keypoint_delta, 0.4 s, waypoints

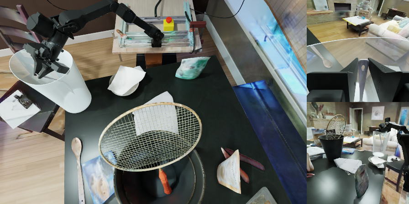R -470 535 389, -55 45 -70, -82 -14 55, 17. Camera 834, -2 90 44, 100 2 0

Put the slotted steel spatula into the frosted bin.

R498502501502502503511504494
